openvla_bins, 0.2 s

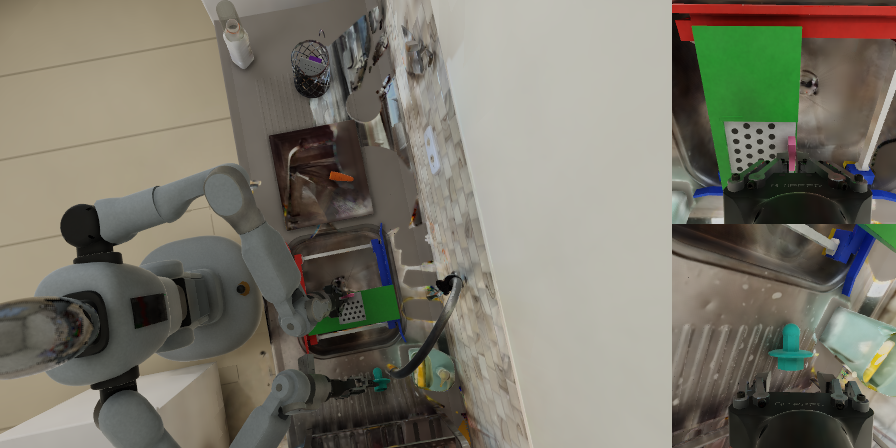R 98 483 1344, 74 21 64, 64 -52 -57, 57. L 32 220 1384, 42 0 91, -20 -98 10, 9. Camera 1456, 1 -9 -100

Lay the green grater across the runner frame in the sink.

128 128 128 128 128 128 146 127 128 135 126 127 129 0
